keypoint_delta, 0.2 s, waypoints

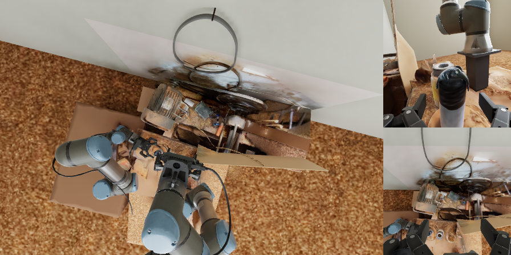R -26 667 -60, 13 87 47, 97 -2 -23, 88. L -237 1393 -121, 83 14 -54, -55 10 -83, 87. Camera 1488, 1 100 4, 100 -1 0

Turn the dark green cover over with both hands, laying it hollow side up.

R500500500496500501504500499 L480484513497502497503500504
